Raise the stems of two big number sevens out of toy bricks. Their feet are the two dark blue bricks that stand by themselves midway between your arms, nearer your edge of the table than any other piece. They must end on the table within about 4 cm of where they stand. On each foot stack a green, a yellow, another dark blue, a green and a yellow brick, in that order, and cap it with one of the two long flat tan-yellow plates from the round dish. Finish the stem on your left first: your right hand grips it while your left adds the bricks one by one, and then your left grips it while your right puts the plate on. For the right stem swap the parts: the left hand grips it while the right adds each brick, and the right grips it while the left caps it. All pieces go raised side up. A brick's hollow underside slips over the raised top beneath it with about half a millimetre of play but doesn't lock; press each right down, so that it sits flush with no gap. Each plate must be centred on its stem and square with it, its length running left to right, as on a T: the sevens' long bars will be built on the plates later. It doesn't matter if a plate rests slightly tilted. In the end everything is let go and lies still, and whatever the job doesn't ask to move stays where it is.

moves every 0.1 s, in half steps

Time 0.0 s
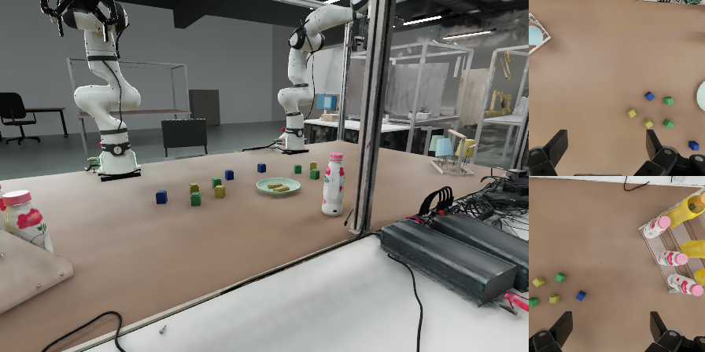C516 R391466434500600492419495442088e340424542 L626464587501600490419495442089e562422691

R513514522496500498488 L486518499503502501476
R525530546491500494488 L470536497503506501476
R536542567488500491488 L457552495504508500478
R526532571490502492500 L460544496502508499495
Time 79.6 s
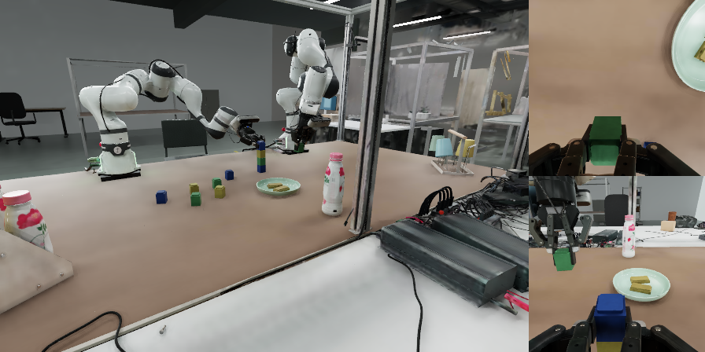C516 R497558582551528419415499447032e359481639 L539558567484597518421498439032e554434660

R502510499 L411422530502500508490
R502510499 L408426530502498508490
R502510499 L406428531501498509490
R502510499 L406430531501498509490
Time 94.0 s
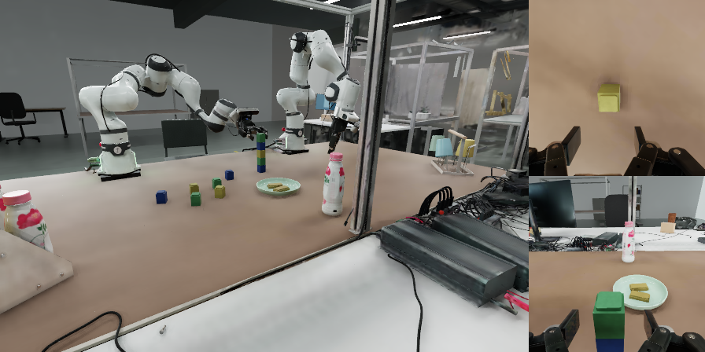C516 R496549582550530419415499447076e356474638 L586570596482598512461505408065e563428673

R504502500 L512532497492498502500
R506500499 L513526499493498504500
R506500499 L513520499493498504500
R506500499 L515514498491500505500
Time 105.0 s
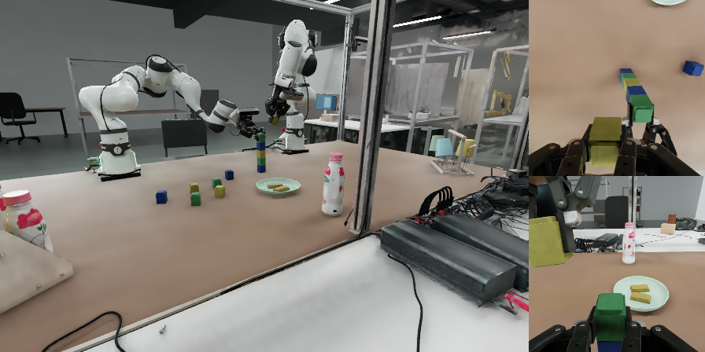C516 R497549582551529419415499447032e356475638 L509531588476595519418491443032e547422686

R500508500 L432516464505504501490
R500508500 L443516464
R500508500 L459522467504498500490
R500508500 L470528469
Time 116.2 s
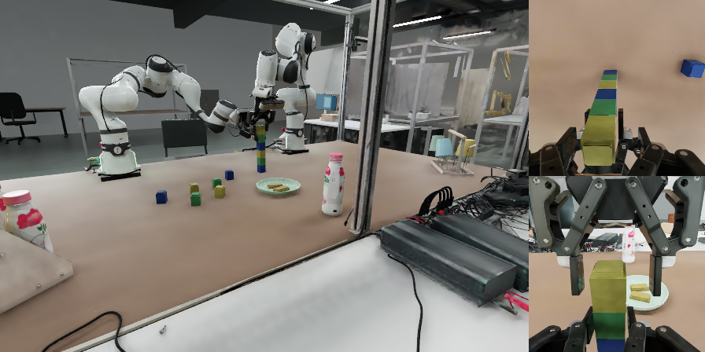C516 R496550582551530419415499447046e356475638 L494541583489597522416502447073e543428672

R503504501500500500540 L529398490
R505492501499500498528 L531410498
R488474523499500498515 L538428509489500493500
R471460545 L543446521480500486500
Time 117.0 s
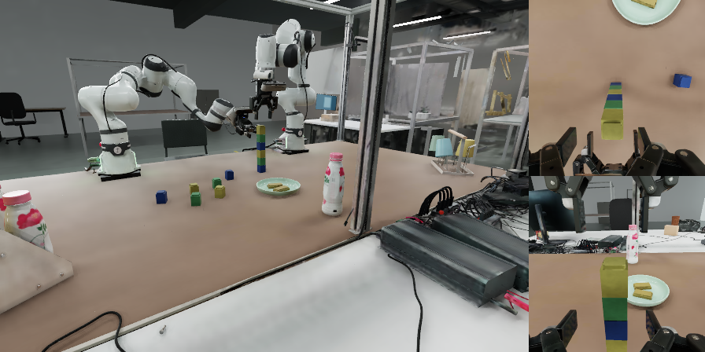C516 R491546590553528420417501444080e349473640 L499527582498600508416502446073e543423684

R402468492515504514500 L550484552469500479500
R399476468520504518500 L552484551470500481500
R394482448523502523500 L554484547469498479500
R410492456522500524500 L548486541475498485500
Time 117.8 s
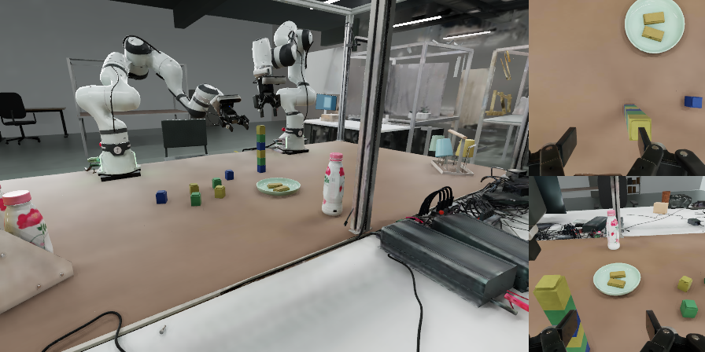C516 R471538579548546426415503447080e334452631 L506525589514598483416502446073e543419704

R423516453523492530500 L547486544474500483500
R433524443527492533500 L552486543470500481500
R439526430530490534500 L555488544467498480500
R460534422532490534500 L553490545466498478500
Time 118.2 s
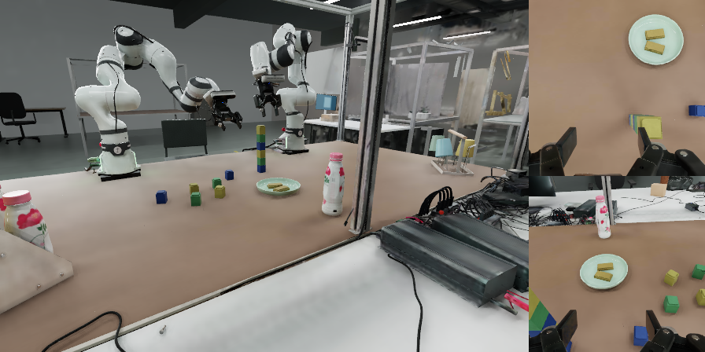C516 R463536568545558432416502446080e332441622 L509524592521593470415502447073e542420714

R476546421533490536500 L553490545466498478500
R494554424535488535500 L553488541466498478500
R501546451528488530500 L548488534474498483500
R516544453527488526500 L546490530474498483500
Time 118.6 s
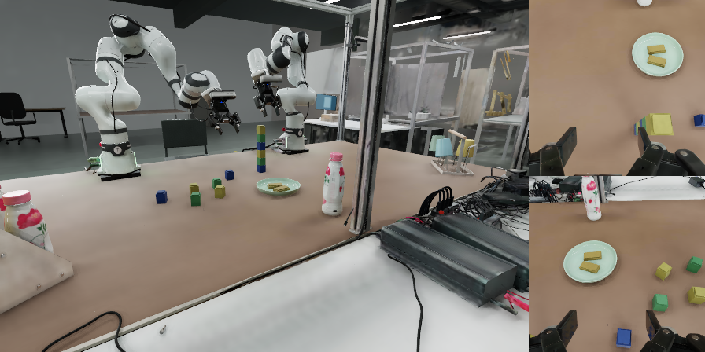C516 R462541555538571441416500446080e340431607 L511524597528587458416502447073e541421724

R530542456524488525500 L543490525471498483500
R544538450526488524500 L543494525469498479500
R544528461521488520500 L542494524473498482500
R552522462524488516500e567484394 L540494523473498482500
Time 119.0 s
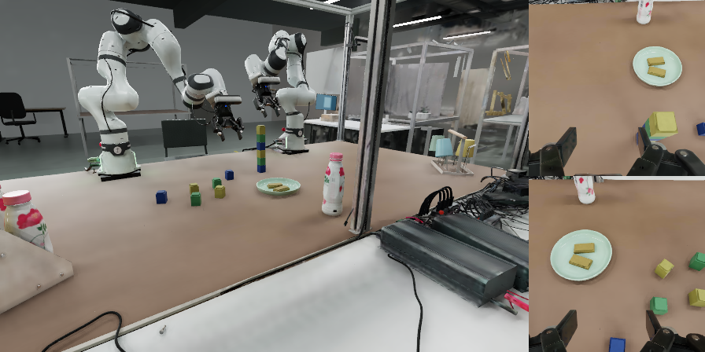C516 R466547545531580448416497445080e351428594 L511524599534579449415501447073e537423730

R556518461525488518500 L537492519470498481500
R561520458526488519500 L535492519468498477500
R552512466520488514500 L536492518473498482500
R556508466520490514500 L534492514471498480500
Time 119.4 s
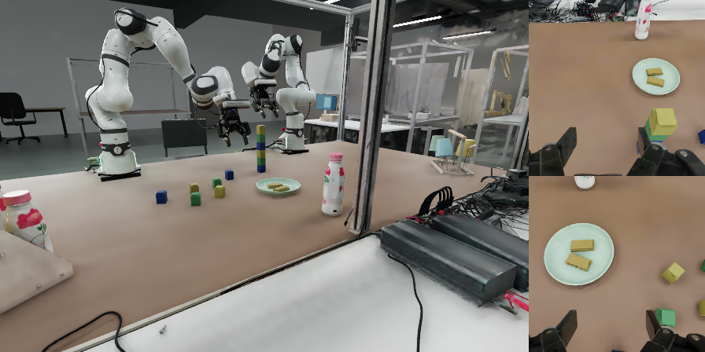C516 R473551536526587459418498443080e362429585 L509525601539570440415501447073e533426736

R560510468520490514500 L533492513469498479500
R570516465520488518500 L530494510468496477500
R563512469514490515500 L531494509473496482500e455538553
R569516468513490518500 L531492505471496480500
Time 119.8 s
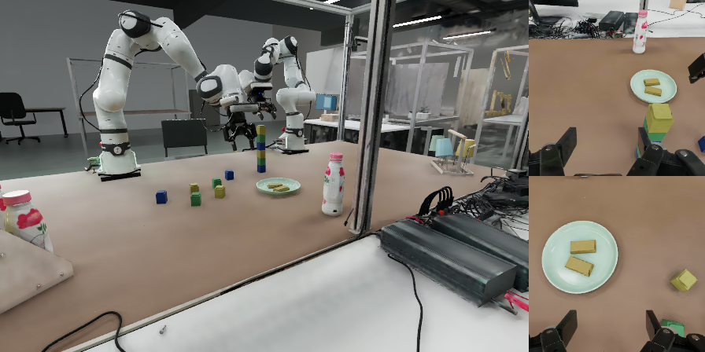C516 R480554529521593469418500442080e370433579 L507527603543560432415500447073e527429740

R578520471516490518500 L530492503470496478500
R588524472519488519500 L527494502467496476500
R582514476514490515500 L531490500470496478500
R586514476515490514500e579572480 L529486494469494476500
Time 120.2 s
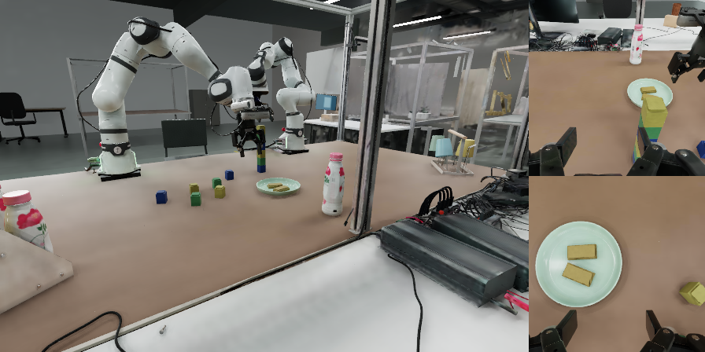C516 R488560523514596477419498442080e381440575 L504530605545549426415500448073e521433742

R591514480518488515500e583582478 L528482488468494475500
R600514479522486517500 L523482484465494472500
R589506486517486513500 L525480483469494476500
R592514482517488513500 L516484476477496481500e440544513
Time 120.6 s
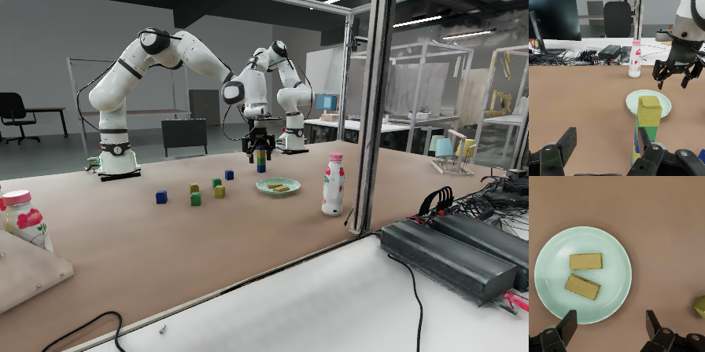C516 R497565518507599486419497441080e392452571 L501531605549537421415500448073e513438744

R592520482520488514500e576620445 L509486469483496484500
R596522482525488515500e578650427 L502494464488494488500
R586512483519486512500 L509494464491494489500
R573528486511486507500 L508498460492494491500
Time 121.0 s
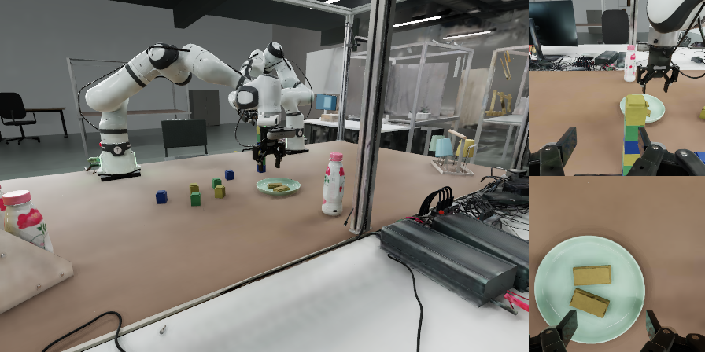C516 R506572514500600496419498441080e401468563 L496533602549534420415499448073e507440742

R560538494507486503500 L510498459492494491500
R550538505505486501500 L510500459492494491500
R543528509505488501500e521584476 L513500459494494490500
R538506509506490499500e515564482 L520496467494494490500
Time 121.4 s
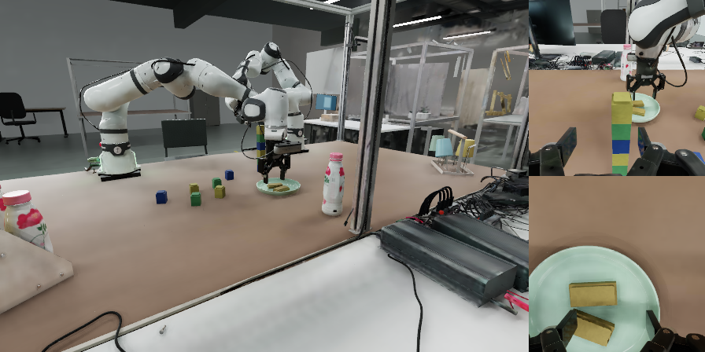C516 R510584512498600498420498440080e406482559 L492535598549534420415499448073e502441738

R532482506503488498500 L522496466494494490500
R527466510502488499500 L523496468494494490500
R520456514502488499500 L523498468494494490500
R517452513502490499500 L524498469494494490500
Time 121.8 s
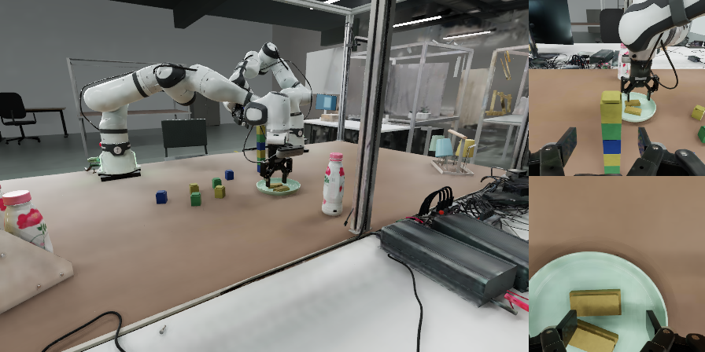C516 R512586512499600498420498440080e407487558 L489536596549534420415499448073e500442735

R514454512503490501500 L526498470494494490500
R512456512503490501500 L527496472494494490500
R512462512503492501500 L528496474493494488500
R509476506 L530496472493494488500
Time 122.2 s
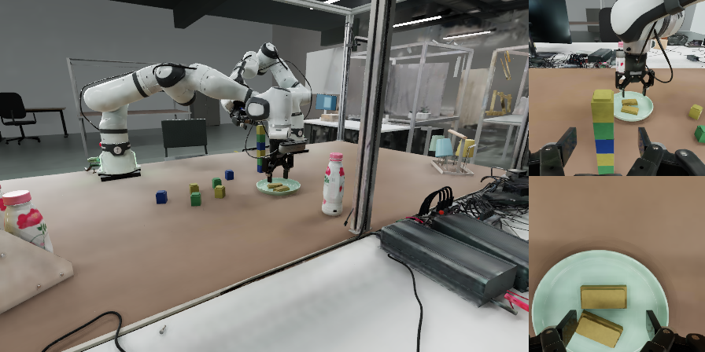C516 R513581513498600499422498437080e407487557 L487537594549535420415499448073e498443732

R503490501 L533496478493494488500
L539492479493494488500
R498504497 L541492482491494489500
R499504498 L542490484491494489500
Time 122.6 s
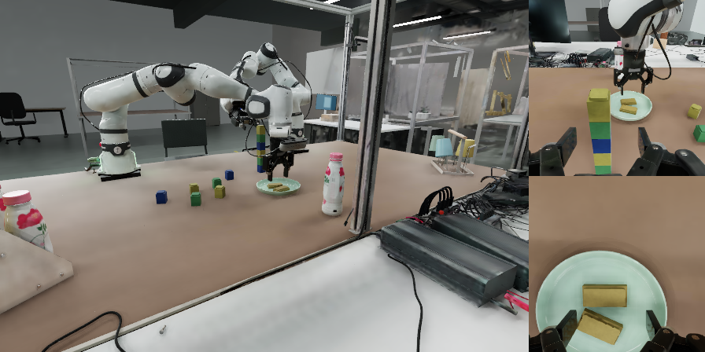C516 R513580513498600499423498436080e406487557 L486537593549535420415499448073e497443731

R501504502 L542490484491494489500
R502504503 L542490484493494488500
R502504503 L538492486493494488500
L530494491495496491500
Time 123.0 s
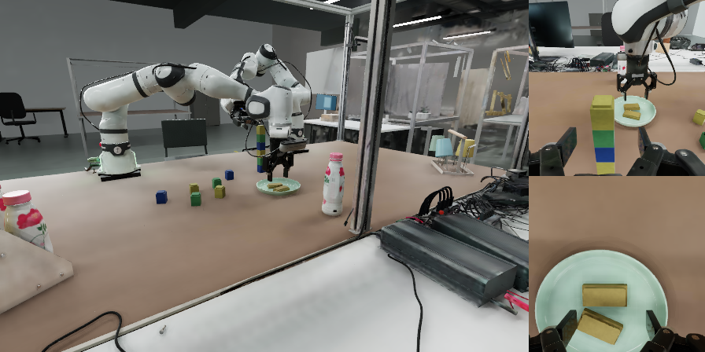C516 R513581513498600500423498436080e406487557 L489536591551531420416500446073e495445732

L520498498496498493500
L511500503
L503502505
L499504505
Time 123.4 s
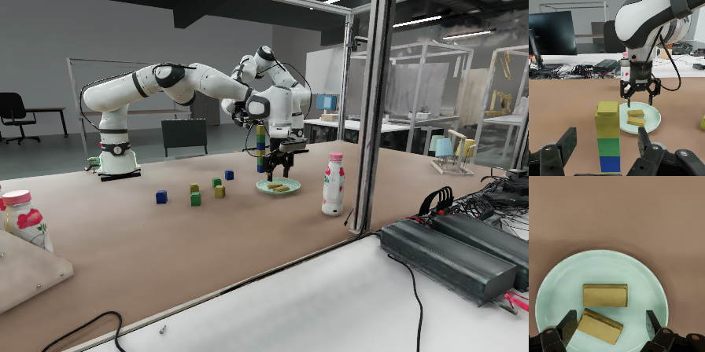C516 R513581513498600500423498436080e406487557 L491535590553527420416502445073e493448733

L497504507
L496504505
L498502504
hold
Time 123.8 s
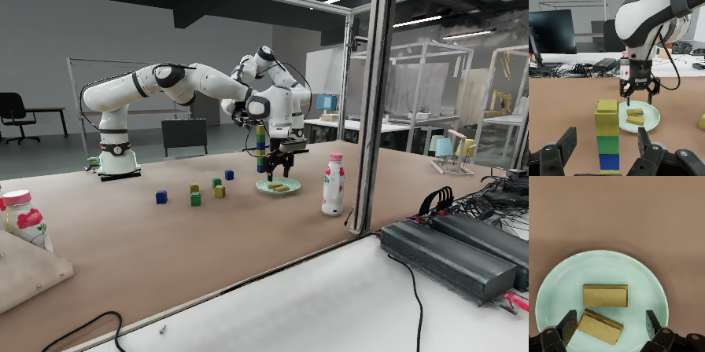C516 R514581513498600500423498436080e406487557 L491536591552528420416501446073e493448734

hold
hold
hold
hold
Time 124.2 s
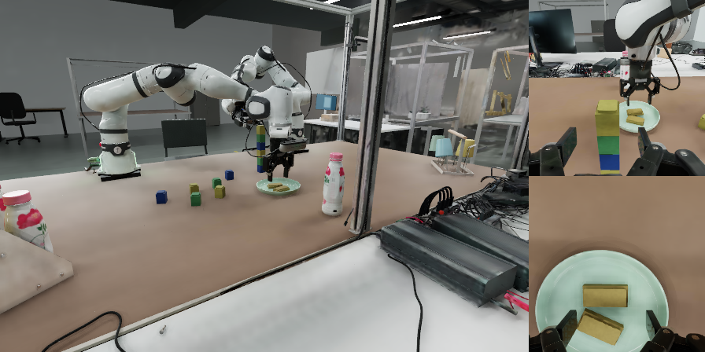C516 R514581513498600500423498436080e406487557 L491536591552528420416501446073e493448734

hold
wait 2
R511506498494502494500 L509510488
R520512498489502490500 L519516474
R518512499490502492500 L521516473
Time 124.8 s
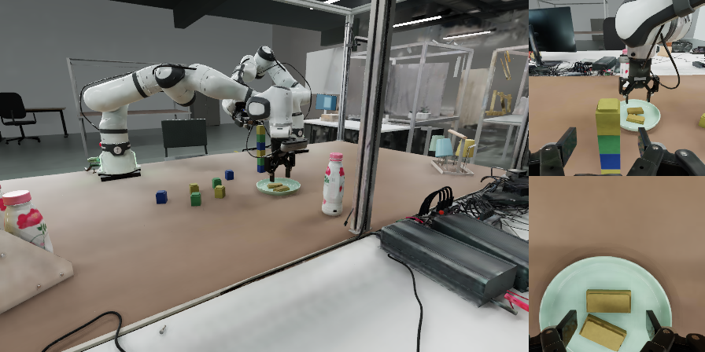C516 R516581512502600497423500436080e407487557 L492537590552530420416501446073e493448733

R508526502492502495500 L523512465
R504532502495504499500 L519506463
R502530499495504499500 L514504466
R500530500 L510500466497504495500
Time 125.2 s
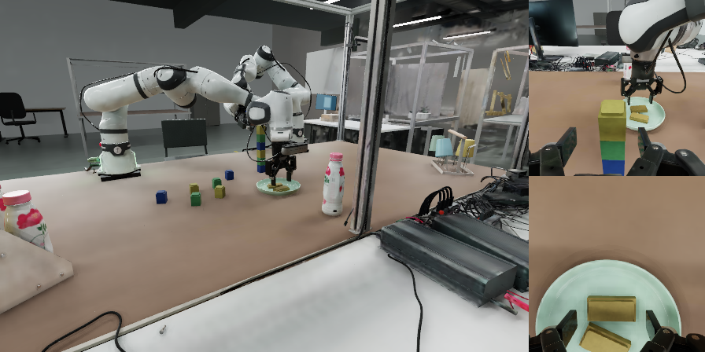C516 R517585512503600495423499436080e407489558 L496539587553533422417500444073e492448730

R501524502 L508498467496504493500
R501522502 L506496468495504491500
R502518503 L504494467493506492500
R502518503 L503494466493506492500
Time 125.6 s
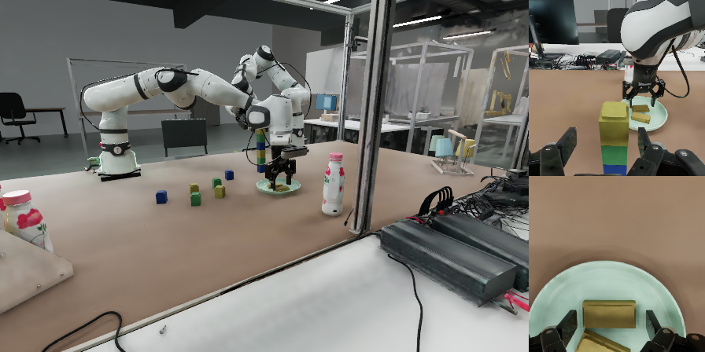C516 R517589512503600495423499436080e407491558 L497540586553534422417500444073e491448729

R504514502 L501492467493506492500
R504510502 L500490472492506491500
R505506504 L494490475492506491500
R505502504 L494488478490506492500
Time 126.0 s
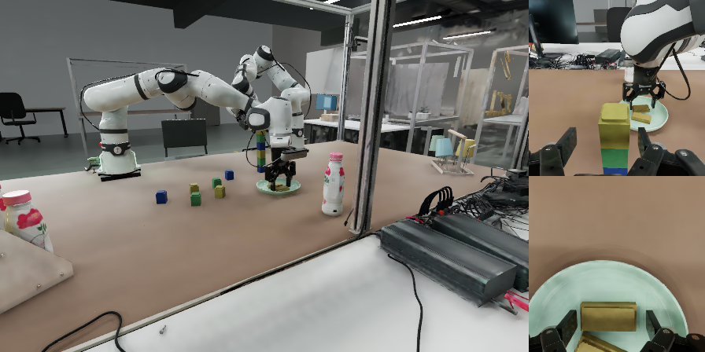C516 R517590512502600494423498436080e407492558 L498540585553534422417501444073e491448728

R505500504 L494490478490506492500
R504500502 L493490476490506492500
R504502502 L493490476490506492500
R504502502 L494490478491506494500
L495492480492504495500
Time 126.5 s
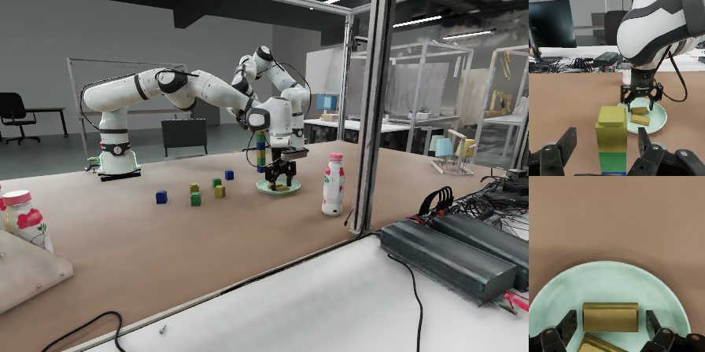C516 R517590512503600494422499437080e407492558 L498539584552532421416502445073e490449728

R501502502500500500492 L495494484493502497482
R500502500500500500492 L496498489495500499482
R499500498498500501460 L497500495497500499460
R498500497498500501460 L499500498498500501460
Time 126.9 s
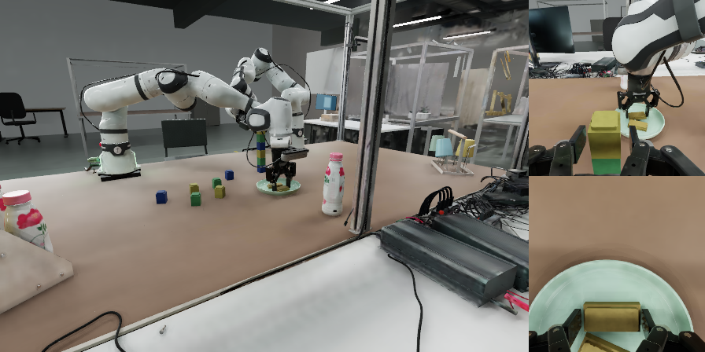C516 R517591513503600495422499437067e407492558 L497539582552529420416502446045e488452728

R498500497498500501460 L501500502501500502460
R498500497500500500460 L501500502501500502465
R499500498500500500460 L501500502501500502469
R499500498500500500460 L502500503501500502469
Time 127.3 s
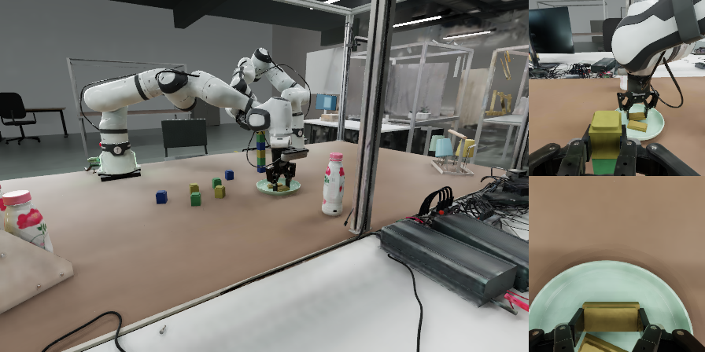C516 R517591513503600494422499437063e407492558 L497538581552528419416501446032e487452728

L502500503501500502469
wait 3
L502500503
L502502503
L501502506
L501502506
L501502506
R500470500 L500506504
R500440500 L500508504
R499412503 L500510504
R495418508 L499510503
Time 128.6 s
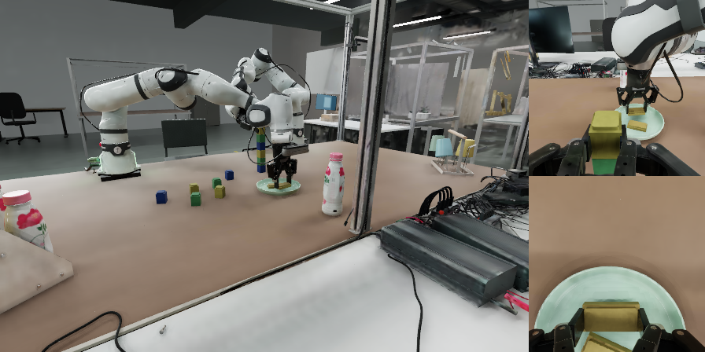C516 R519585511505600493422499437063e407490558 L497539582552529419416501446032e488452728

R485412521506502506490 L499508503
R473414533507504508490 L499508503
R468410540507504508490 L499508503
R468430536505504509490 L499508503
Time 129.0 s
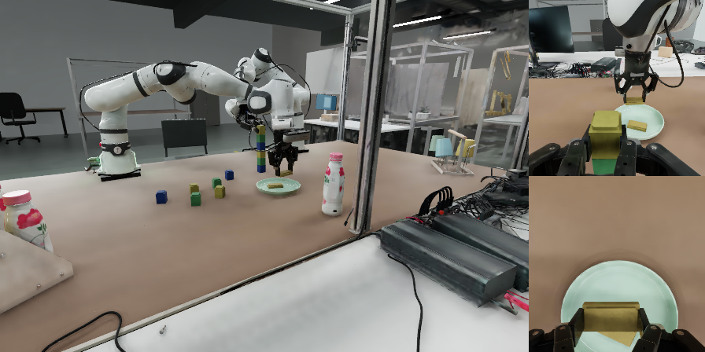C516 R520573515505600494422500437063e406484560 L497539582552529419416501446032e488452728

R461434547505504509490 L499508503
R456436555505504509490 L499508503
R449434563505504509490 L501508502
R450446553503504510490 L501508502
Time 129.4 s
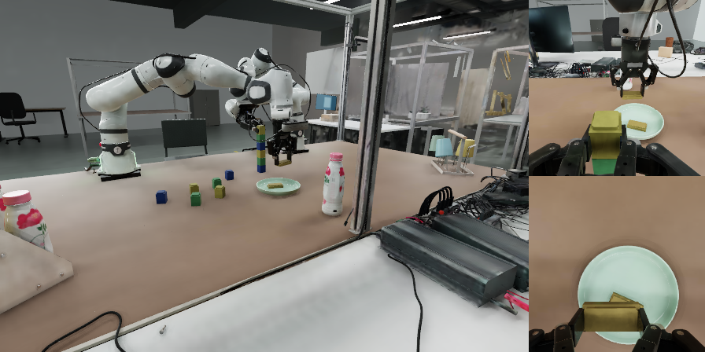C516 R519564522505600496421501438063e405477565 L497539582552529419416501446032e488452728

R447442555503504510490e474430550 L501508502
R445438556504504511490 L501508502
R445432564504504511490 L501506502
R452446557507504508490 L501506502
